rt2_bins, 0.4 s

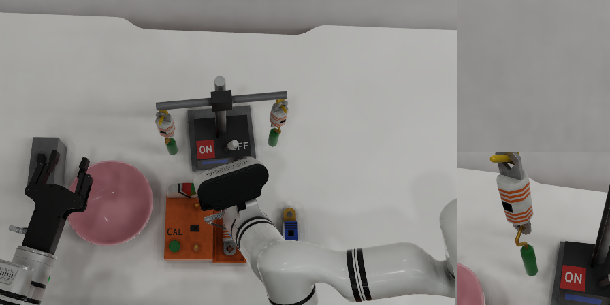R 360 18 107, 58 30 -76, 40 -92 -6, 35. L 355 242 195, 98 -22 0, -22 -98 0, 41. Camera 103 -10 1057, 31 1 -95, 3 -100 0

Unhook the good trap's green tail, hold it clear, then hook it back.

0 138 147 128 135 102 141 104 128 128 128 128 128 128 76
